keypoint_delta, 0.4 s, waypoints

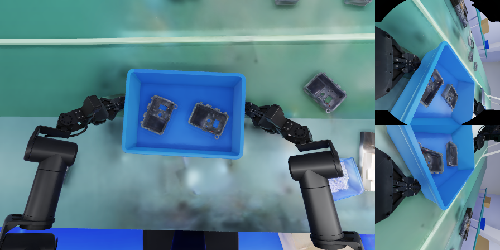R 191 834 137, -59 64 48, 58 -7 81, 0. L -252 834 157, 64 64 43, 51 7 -86, 0. Camera 881, -3 100 7, 100 3 0

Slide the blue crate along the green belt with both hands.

R488498522491494496490494497 L514497519507495497507495498
